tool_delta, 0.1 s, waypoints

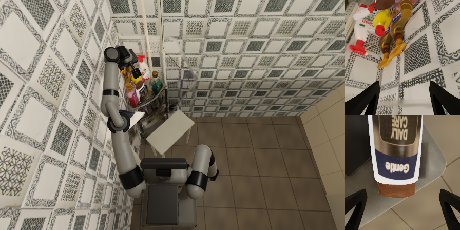R 128 1633 263, -9 100 5, 63 2 77, 89. L -261 739 711, -30 86 40, -78 2 -62, 59. Camera 1229, 0 88 47, 100 0 0

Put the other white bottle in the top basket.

R495501505498500501501 L500500500500500500501
